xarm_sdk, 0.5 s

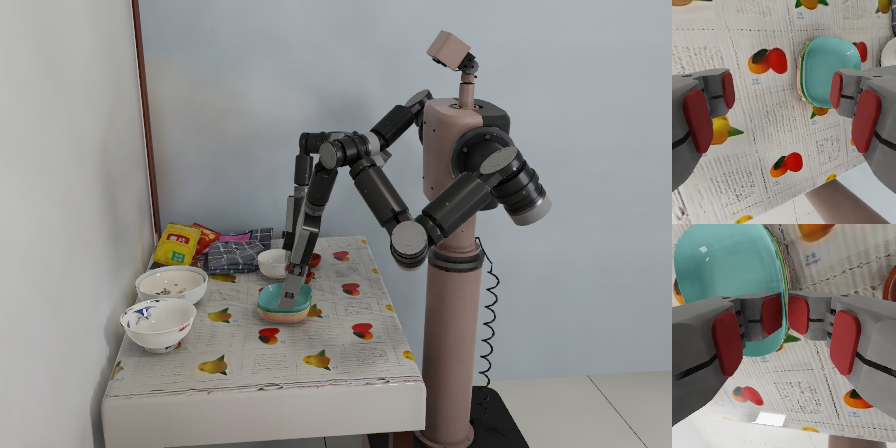R 464 5 44, 11 32 -94, -35 -88 -34, 10. L 489 226 156, 22 -38 -90, -20 -92 34, 105. Camera 530 1712 862, -10 -93 -34, -99 11 0
right.set_servo_cartesian([464.2, 4.8, 44.3, -160.4, 1.0, -21.3])
right.set_gripper_position(84)
left.set_servo_cartesian([488.6, 226.1, 156.0, 159.0, -16.0, -6.3])
left.set_gripper_position(845)

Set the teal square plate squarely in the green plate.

right.set_servo_cartesian([464.3, 3.5, 49.4, -160.4, 1.0, -21.3])
right.set_gripper_position(176)
left.set_servo_cartesian([489.9, 218.8, 156.0, 159.2, -16.9, -6.7])
left.set_gripper_position(848)
